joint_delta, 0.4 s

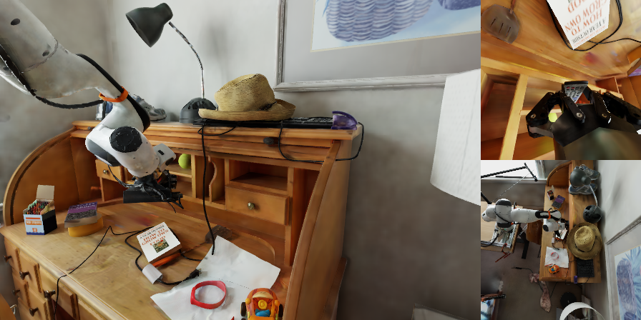R joints -44 36 52 -115 73 171 -120, 709 68 189, 59 51 -62, -66 75 -1, 49. Camera 238 -663 464, 77 61 -20, 62 -79 0

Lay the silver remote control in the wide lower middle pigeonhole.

R585536434561438505572460
